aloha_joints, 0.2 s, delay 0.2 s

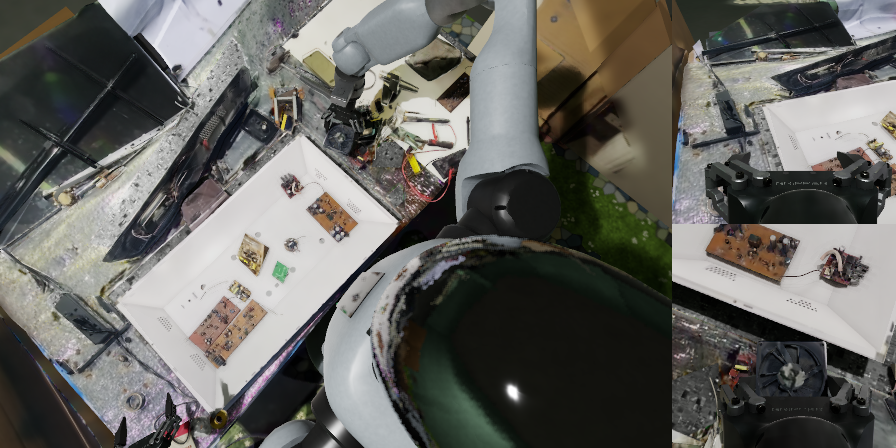R joints -140 -42 51 84 33 13 -38, 403 -358 81, -7 25 -96, 96 28 0, 82. L joints 112 -69 -90 -114 -13 28 68, 292 459 223, 74 -31 -60, -38 -93 1, 102. Camera 101 35 1076, 14 -17 -97, -78 -63 0
[1.951, -1.197, -1.564, -1.988, -0.219, 0.487, 1.188, 1.00, -2.439, -0.731, 0.887, 1.470, 0.577, 0.230, -0.668, 0.80]

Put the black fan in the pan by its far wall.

[1.951, -1.197, -1.564, -1.988, -0.219, 0.487, 1.188, 1.00, -2.438, -0.729, 0.885, 1.472, 0.580, 0.228, -0.674, 0.39]
